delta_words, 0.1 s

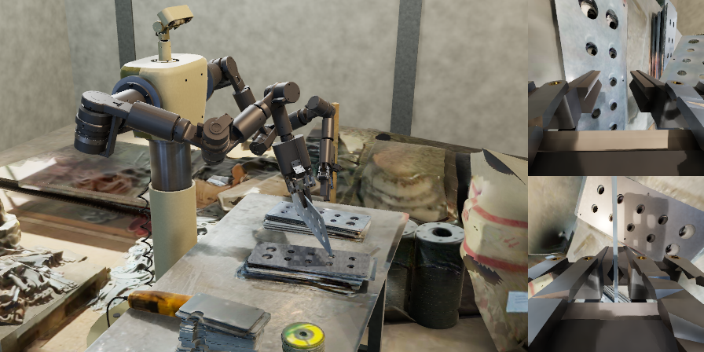R 129 696 1676, 30 95 -10, -93 27 -24, 4. L 219 797 1982, -8 73 -68, -31 -67 -68, 38. Camera 900, 0 34 94, 100 0 0

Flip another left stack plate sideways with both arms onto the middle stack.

R right 3 up 3 tipright 1 close 4 L right 0 open 2
